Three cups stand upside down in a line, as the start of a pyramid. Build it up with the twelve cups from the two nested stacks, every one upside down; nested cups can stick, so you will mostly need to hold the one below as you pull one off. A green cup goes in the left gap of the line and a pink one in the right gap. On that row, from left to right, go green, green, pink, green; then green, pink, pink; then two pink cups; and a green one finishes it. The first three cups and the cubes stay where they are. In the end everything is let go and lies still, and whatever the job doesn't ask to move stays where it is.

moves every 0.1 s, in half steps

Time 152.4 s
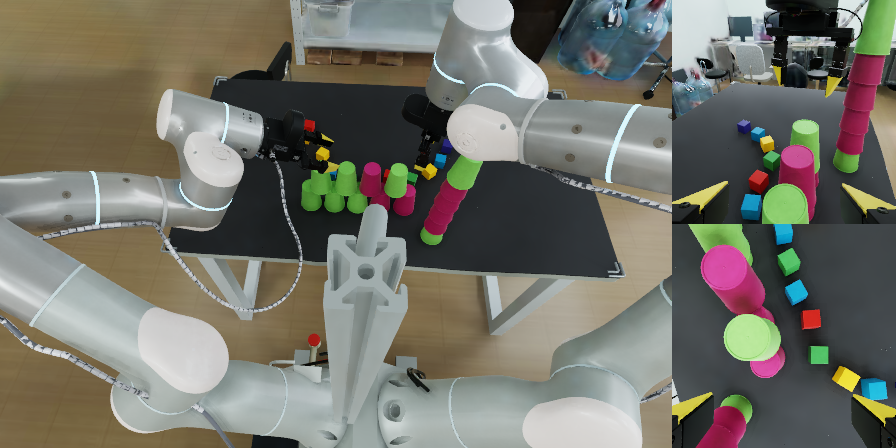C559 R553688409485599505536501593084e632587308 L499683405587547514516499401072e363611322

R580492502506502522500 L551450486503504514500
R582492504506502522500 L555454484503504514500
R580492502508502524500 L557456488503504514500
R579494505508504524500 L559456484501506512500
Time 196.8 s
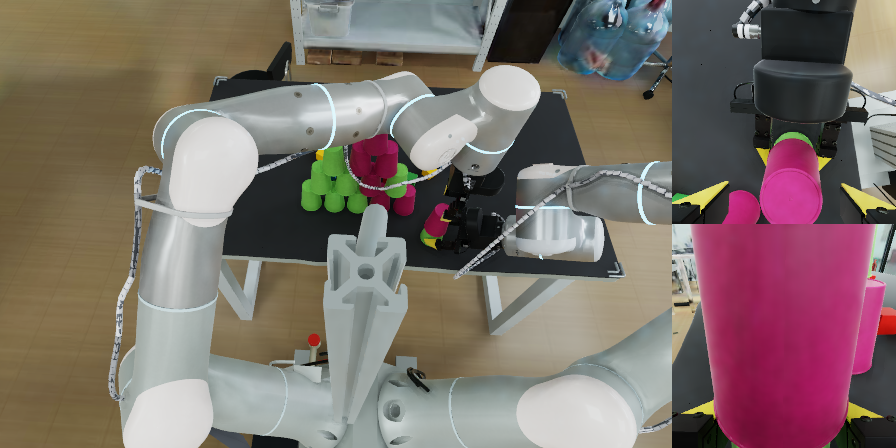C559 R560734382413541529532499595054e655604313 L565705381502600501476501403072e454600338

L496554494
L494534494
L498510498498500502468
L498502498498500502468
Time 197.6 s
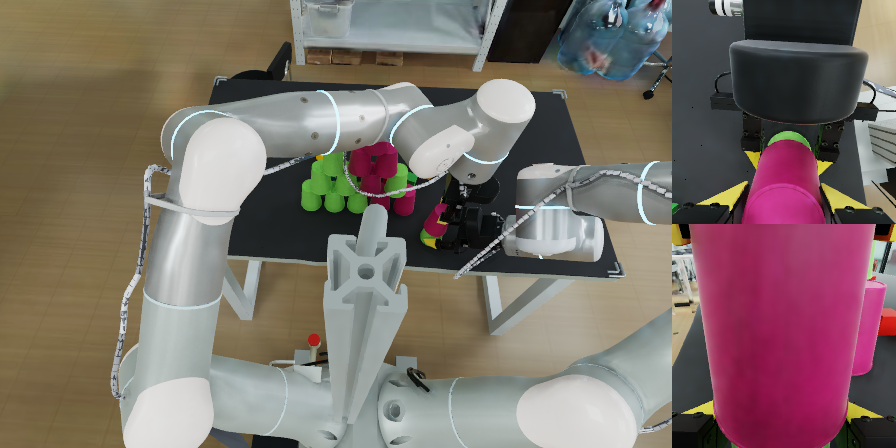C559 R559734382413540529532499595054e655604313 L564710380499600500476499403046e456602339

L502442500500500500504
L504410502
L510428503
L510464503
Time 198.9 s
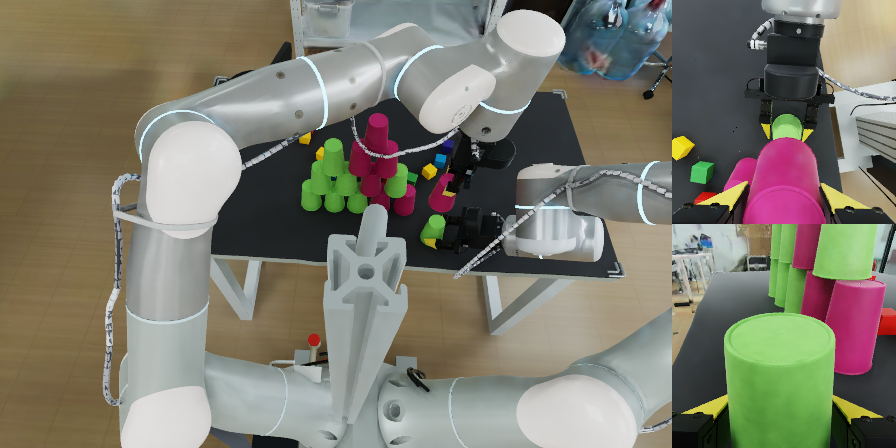C559 R560734382413540529532499595054e655604313 L561678380498600498476498403046e451594331

L497380512
L497380512
L497380512
L497382510
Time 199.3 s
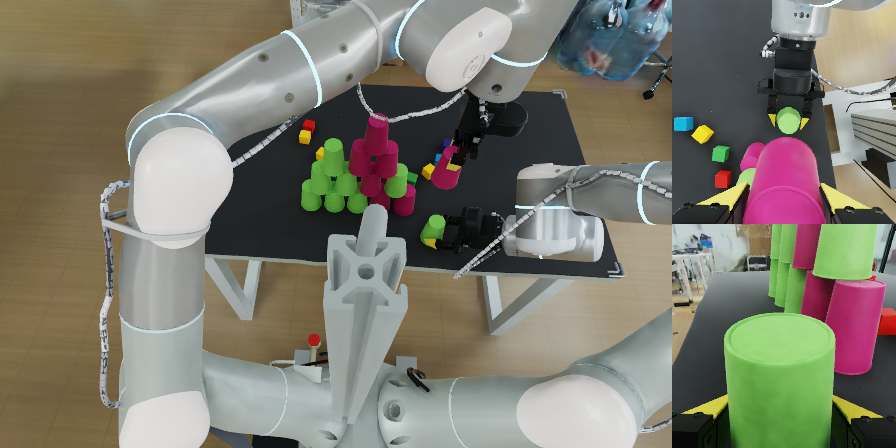C559 R560734382413540529532499595054e655604313 L558657382498600498476498403046e451591327

L493382513
L489384513
L471396522
L454408531502498496500
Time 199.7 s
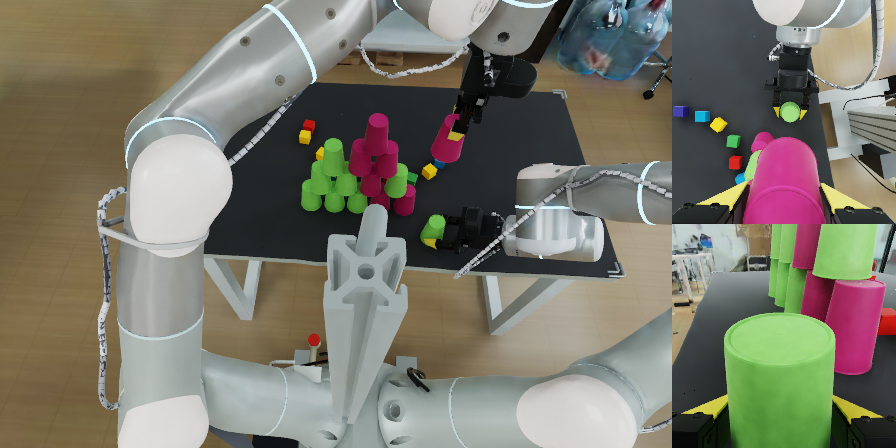C559 R560734382413540529532499595054e655604313 L553638384498600498475498403046e451589324

L439438538
L435460543
L434478535
L432488533
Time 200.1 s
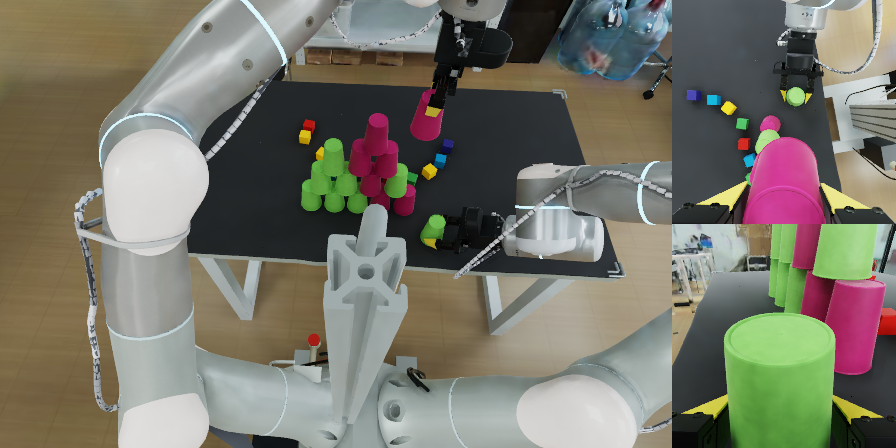C559 R560734382413540529532499595054e655604313 L542630390500600499476499403046e444587324

L428494533
L430498533
L428498535
L426498535
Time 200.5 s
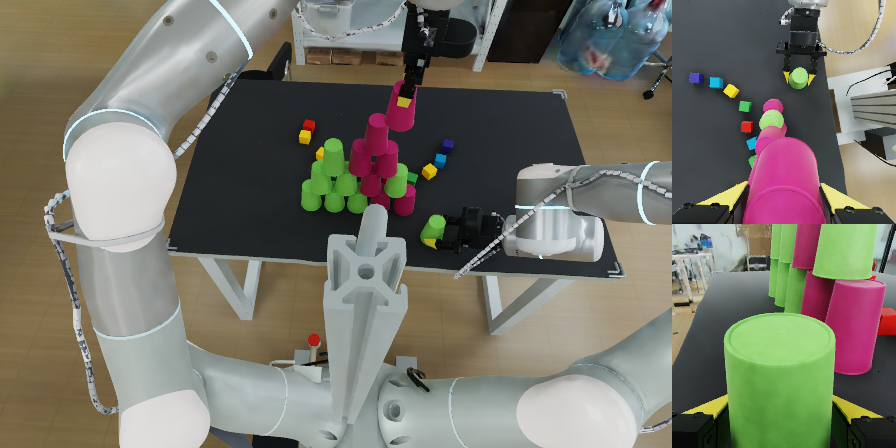C559 R560734382413541529532499595054e655604313 L529630396499600499475499403046e436586324

L430498533
L430504533
L430510533498498500500
L432512531
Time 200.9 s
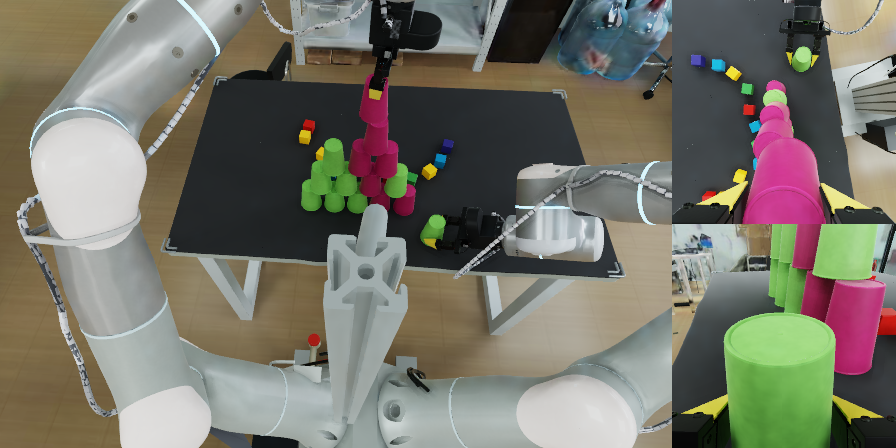C559 R560734382413541529532499595054e655604313 L517631402499600499475498403046e427585323

L440530528
L448548524
L451556517
L465564508
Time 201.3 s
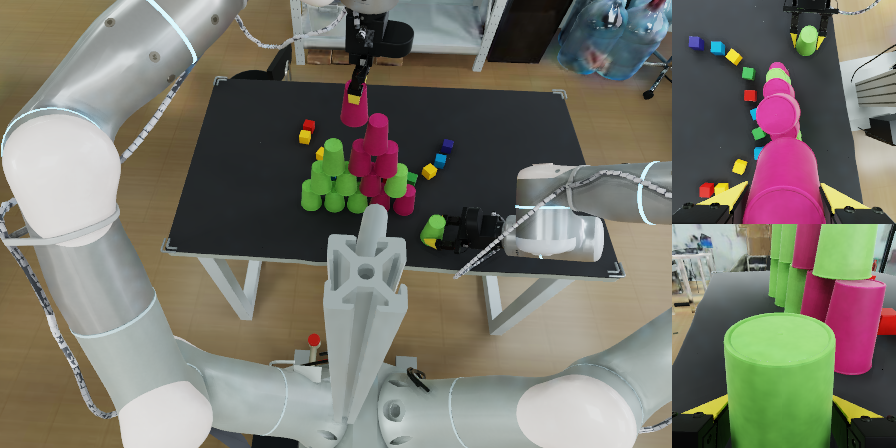C559 R560734382413541529532499595054e655604313 L509638406500600499476499403046e421586324

L478568504
L484566499
L488546499
L492536499
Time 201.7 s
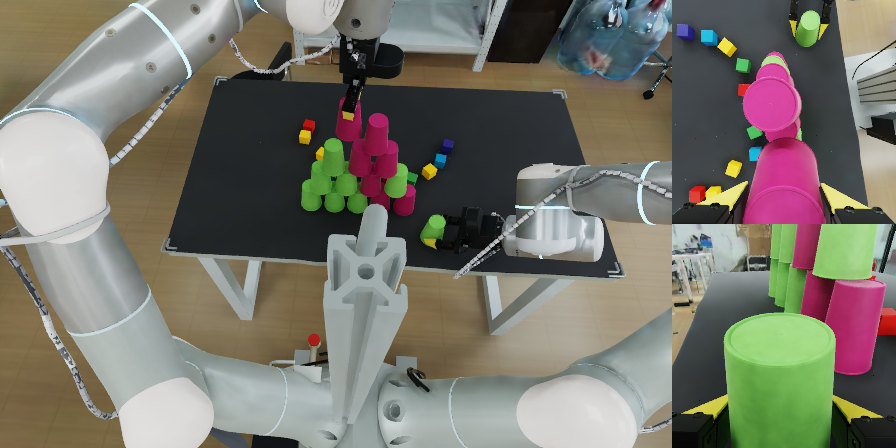C559 R560734382413541529532499595054e655604313 L506650407499600498476498403046e417586324

L496532500
L496534500
L494528500
L494522500
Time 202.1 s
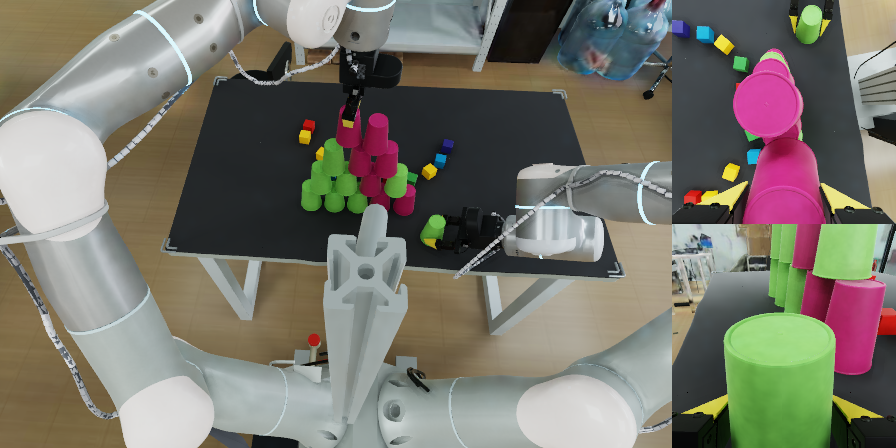C559 R560734382413541529532499595054e655604313 L506656407499600498476498403046e415587325

L496518500
L496514500
L496514500
L498512502
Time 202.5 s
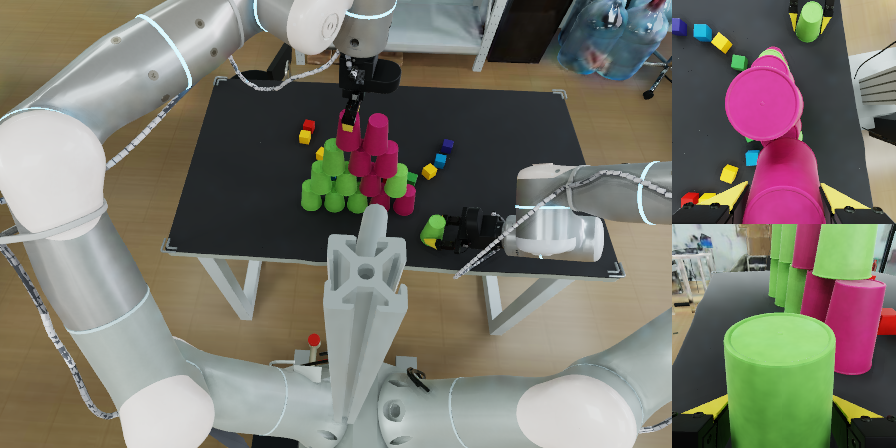C559 R560734382413541529532499595054e655604313 L506658407499600498476498403046e415587325

L496512502
L498512502
L498508500
L498504500
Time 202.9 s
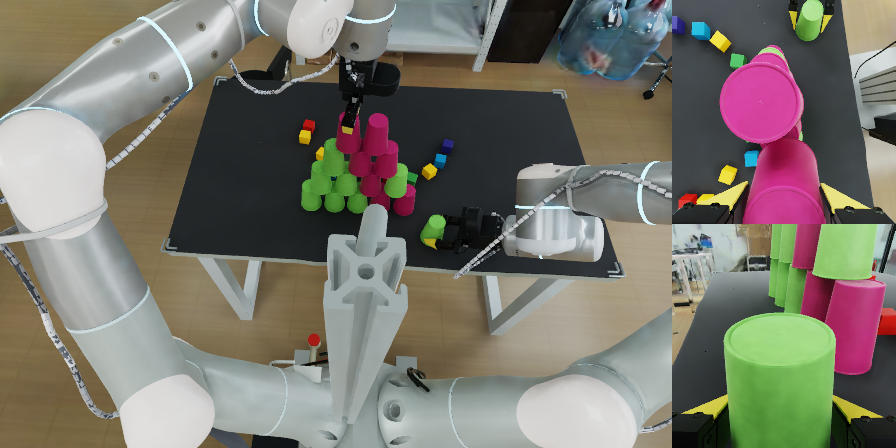C559 R560734382413541529532499595054e655604313 L506660407499600498476498403046e415587325

hold
hold
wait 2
R500474500 L498500502500500500518
R500448500 L500500502500500500518
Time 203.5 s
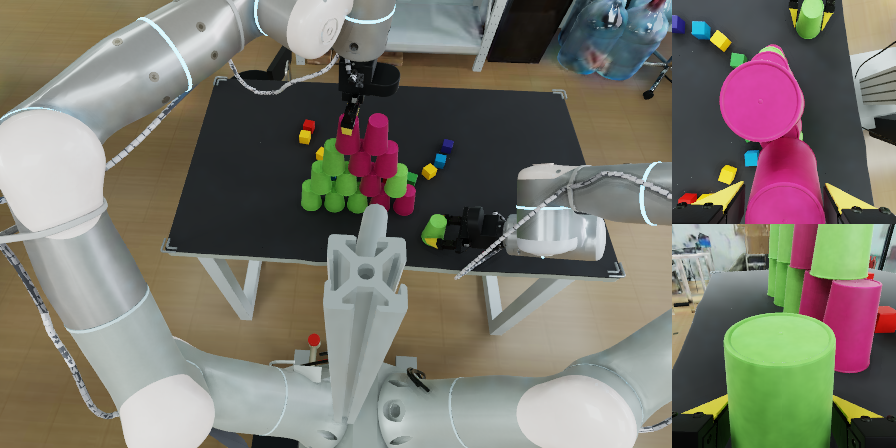C559 R560732382414541529533501595054e656603311 L506660407499600498476498403057e415587325

R492412503 L500474500500500500512
R488392503 L500448500
R484380503506496502500 L498430504
R482380501506496504500 L494426504
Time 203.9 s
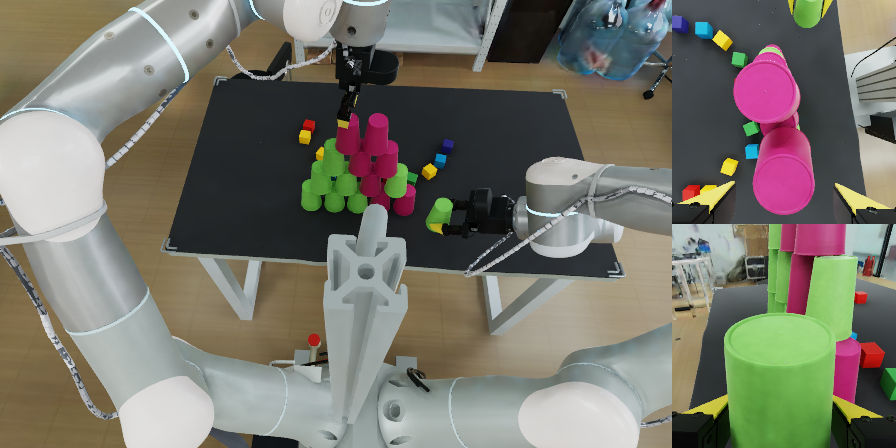C559 R560714383414542529533502594054e659598297 L504652407498600497477497403063e415587324

R480392499506496504500 L472440504502500498521
R482406499506496502500 L452452505502500498521
R486420499506498502500 L444462506502500498511
R486422499 L438468506
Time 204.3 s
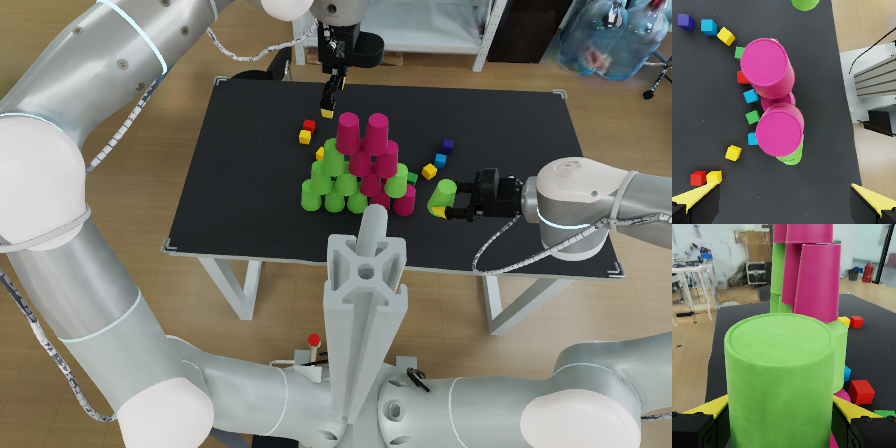C559 R558697384414541529533501594054e663598286 L496644408499600498476498403084e411586321

R486420497 L434472505
R486424497 L434476505
R486424497 L460486503
R488422499 L486494501
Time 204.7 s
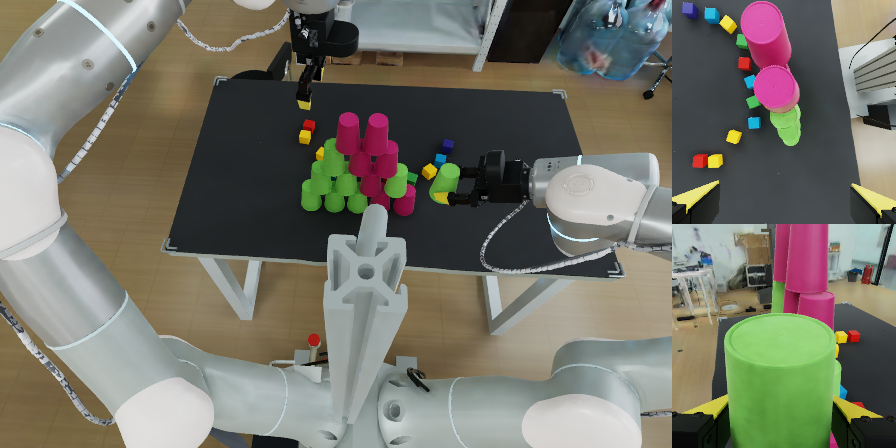C559 R556684385414541529533502594054e668600278 L486640409500600499476499403084e405585318

R488424499
R488424497
R488422497
R488426499
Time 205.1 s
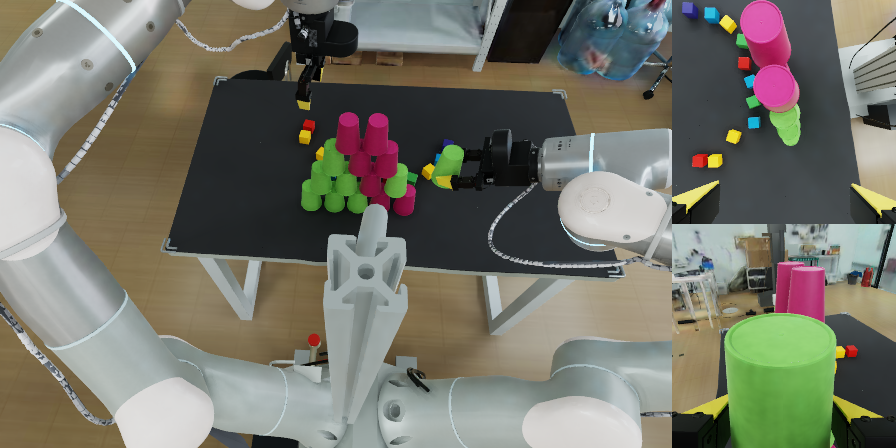C559 R555670385413541529533501595054e671604272 L486640409500600499476498403084e405585318

R490424501
R490420503
R490420505502498502500
R483424509
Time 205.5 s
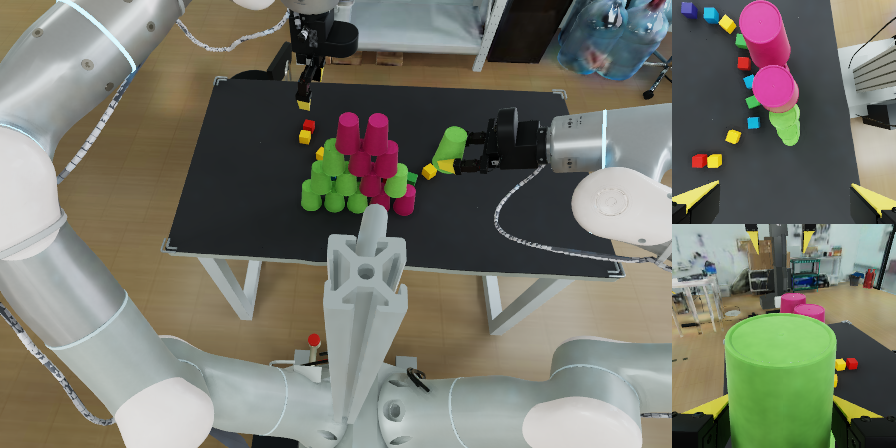C559 R553657385413541528532502595054e673606270 L486640409500600498476498403084e405585318

R475422516
R471430514
R455444519
R442456526
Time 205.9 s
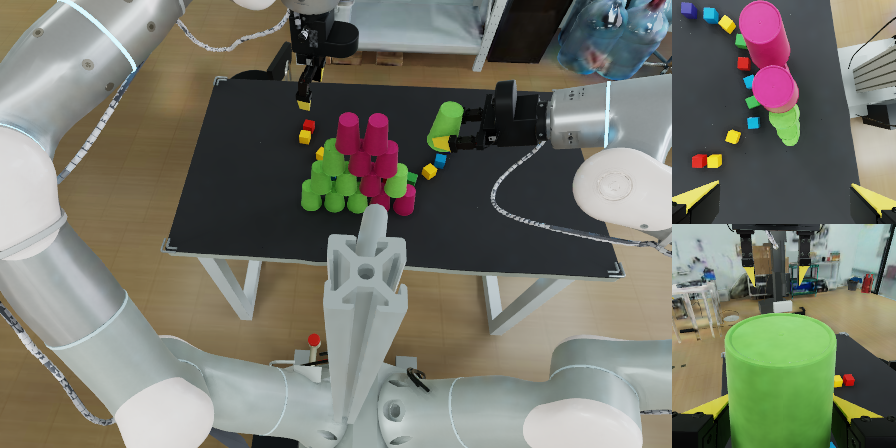C559 R547645389413540529532502595054e670603273 L486640409500600498476498403084e405585318

R440466526
R436480527
R430488531
R432496529
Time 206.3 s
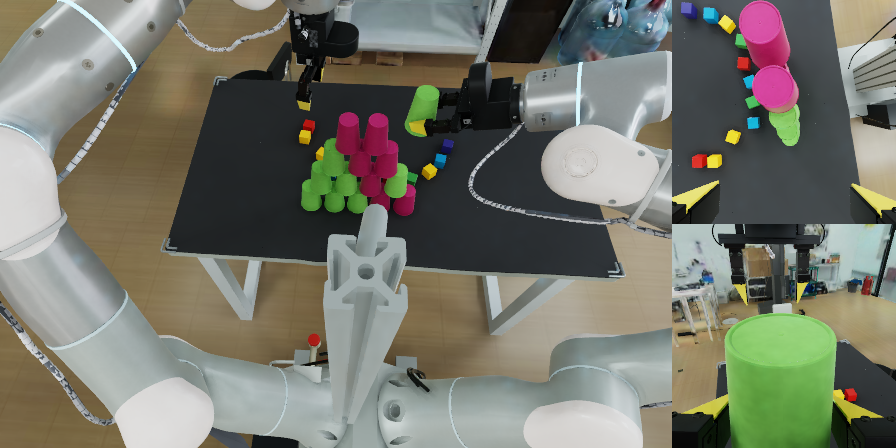C559 R535641395413539529532501595054e661595282 L486640409500600498476498403084e405585318

R430498531e446472558
R428498533e444476562
R432504529500496500500
R434512531
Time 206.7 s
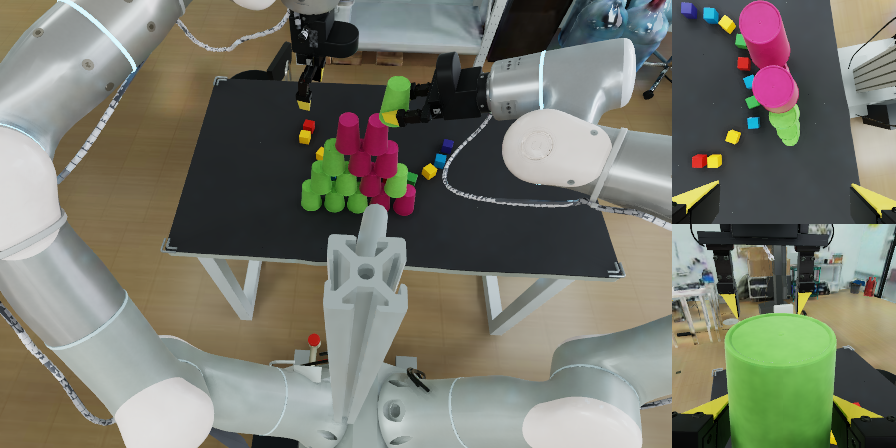C559 R523641402412539529531501595054e650591292 L486640409500600498476498403084e405585318

R438510532
R444512526
R455510517
R469516512
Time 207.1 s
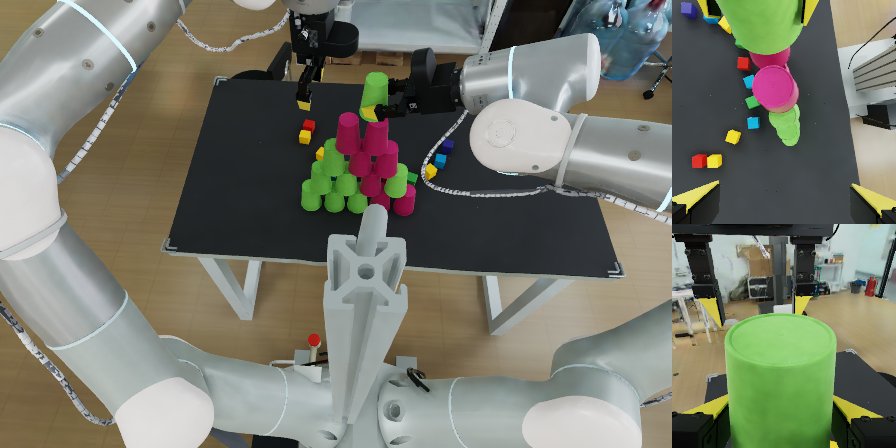C559 R514643406412539528531501595054e642588300 L486640409500600498476498403084e405585318

R480520507
R486522505
R490518503
R490514503
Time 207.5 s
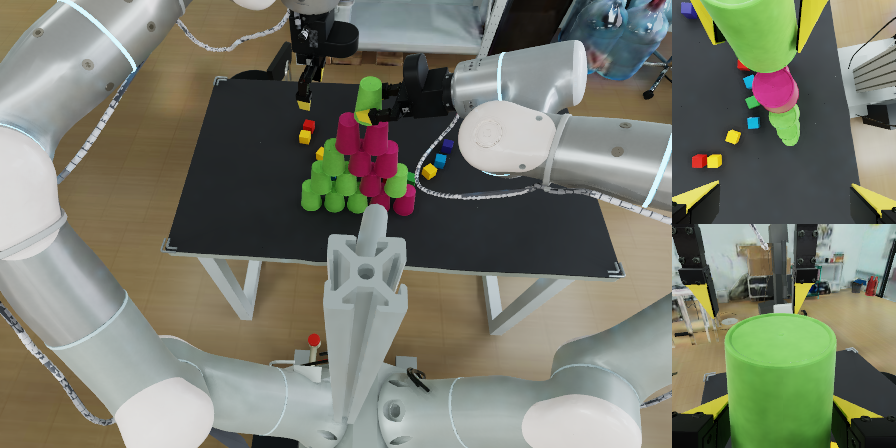C559 R512647407413539528531501595054e640588303 L486640409500600498476498403084e405585318

R492510501
R492510501
R492510501
R492510503
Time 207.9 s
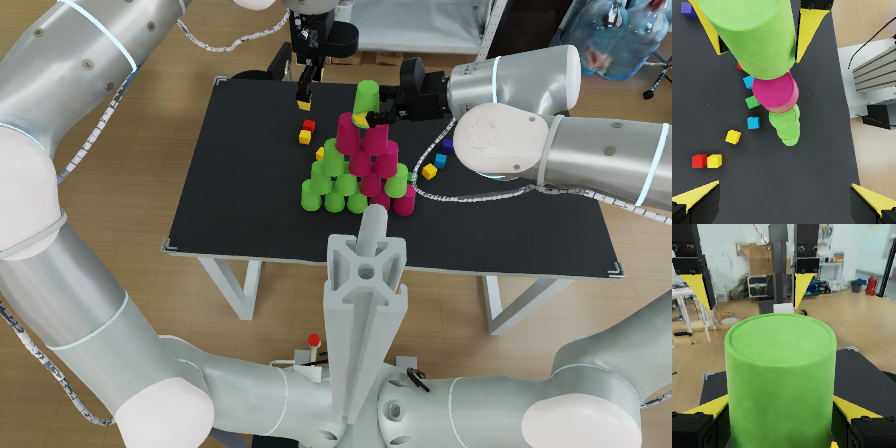C559 R511649408413539528531501595054e639589305 L486640409500600498476498403084e405585318

R494506502
hold
hold
hold
hold
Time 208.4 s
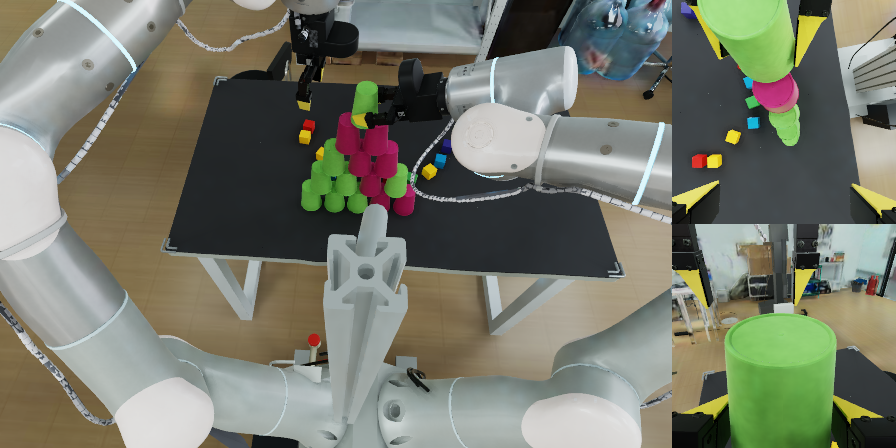C559 R510650408412539528531501595054e638589305 L486640409500600498476498403084e405585318

hold
hold
hold
R500500498500500502528
R500500498500500500528
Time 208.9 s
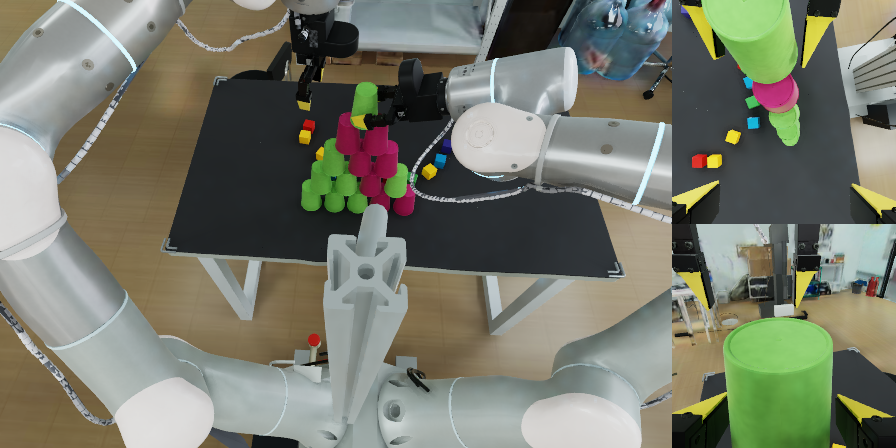C559 R510649408412539528531501595071e639589305 L486640408500600498476498403084e405585318

R524490492498500500518
R549480485
R569468485
R575464485
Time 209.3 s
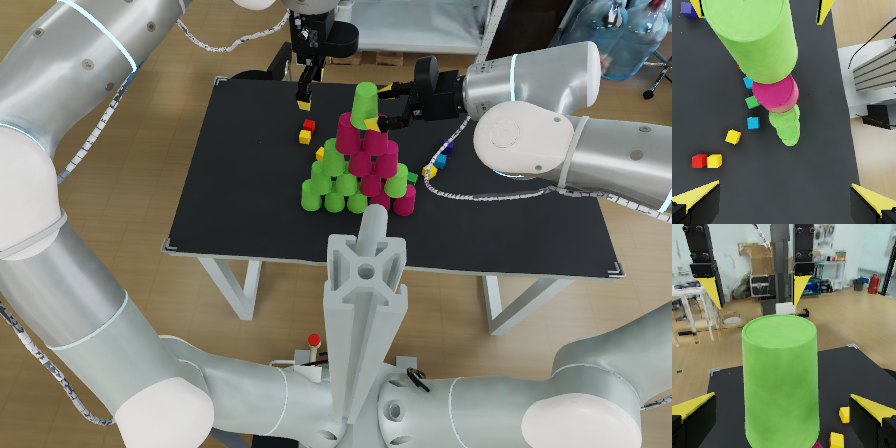C559 R517647406412540527530502595081e644590300 L486640408500600498476498403084e405585318

R571466483
R573468487
R574472491
R570474495
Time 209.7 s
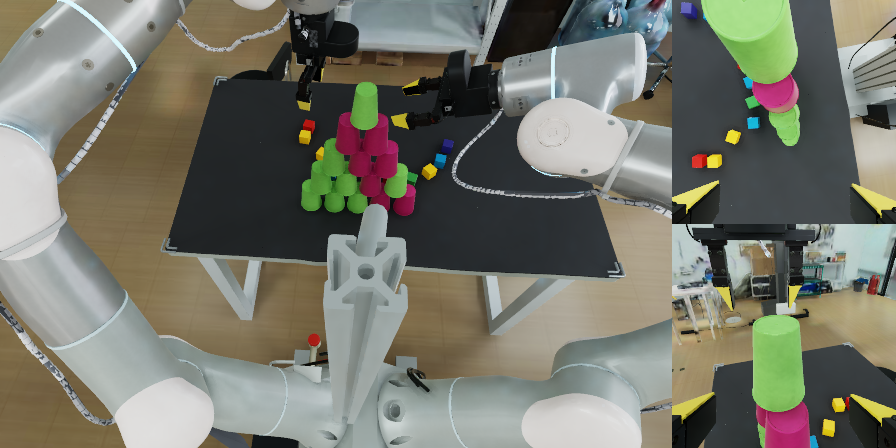C559 R531641403412540527530501595081e655593290 L486640408500600498476498403084e405585318

R550482499
R540486499
R536490497
R536490499
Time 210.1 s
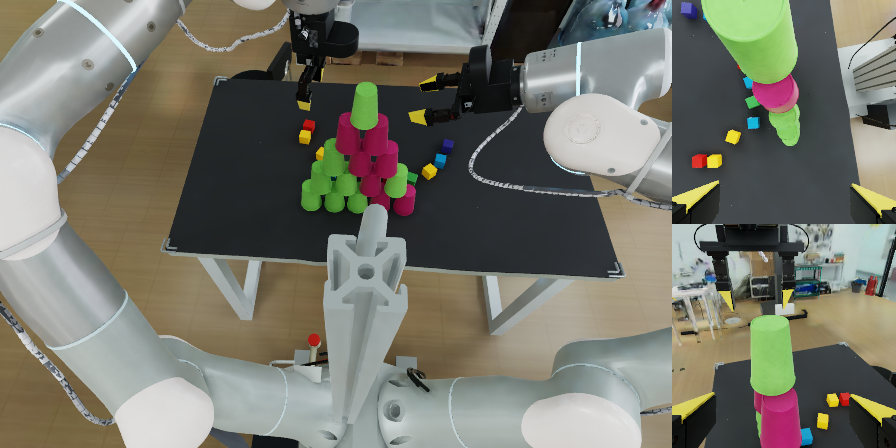C559 R538639402412539527530501595081e660596285 L486640408500600498476498403084e405585318

R530492500
R524494500
R520494501
R518496501
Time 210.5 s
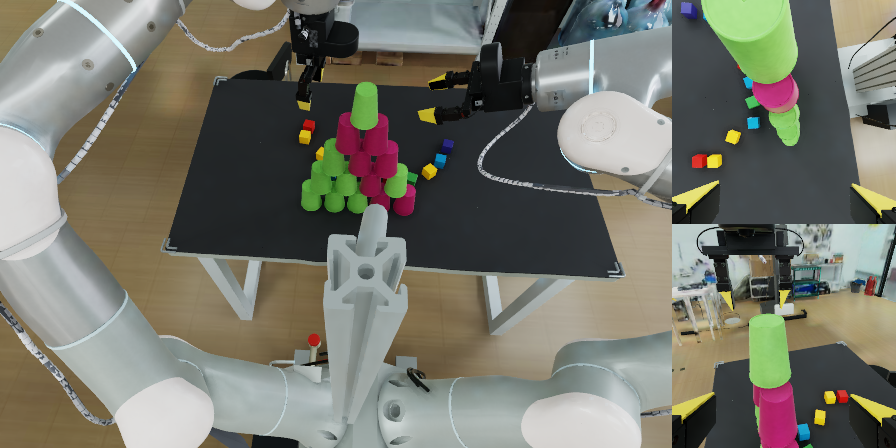C559 R542638402412539527530502595081e663597282 L486640408500600498476498403084e405585318

R518494501
R518494501
R518494501
R514496501
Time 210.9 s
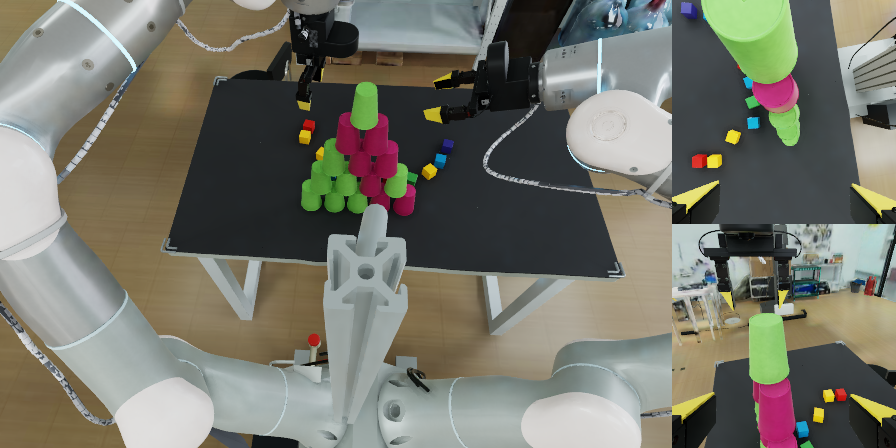C559 R545637402412539527530502595081e664598281 L486640408500600498476498403084e405585318

R508496501
R504498502
hold
hold
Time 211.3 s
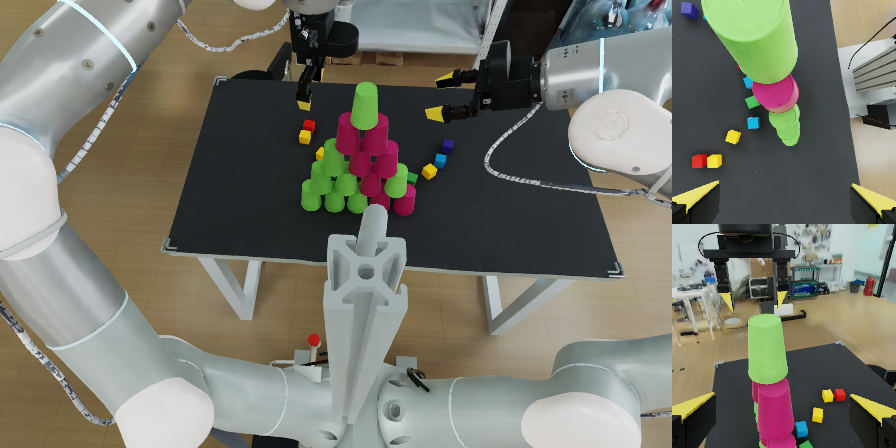C559 R545637402412539527531502595081e664598281 L486640408500600498476498403084e405585318

hold
hold
hold
hold
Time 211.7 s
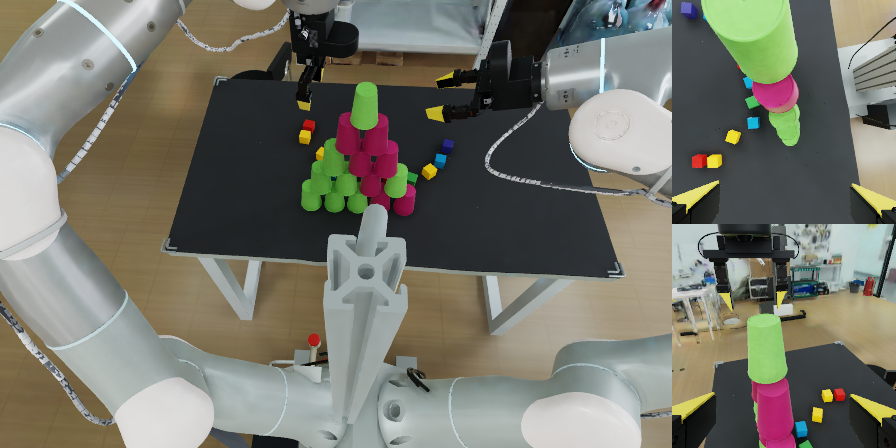C559 R545637402412539528531502595081e664598280 L486640408500600498476498403084e405585318

hold
hold
hold
hold
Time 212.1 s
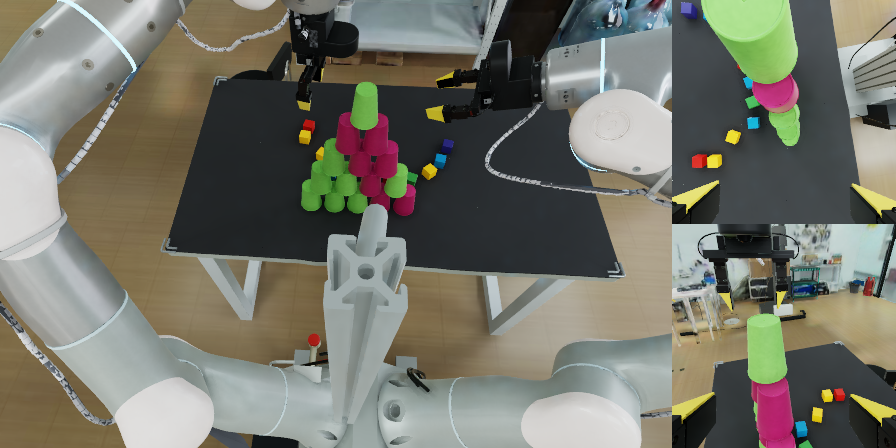C559 R546637402412539528531502595081e664598280 L486640408500600498476498403084e405585318

done
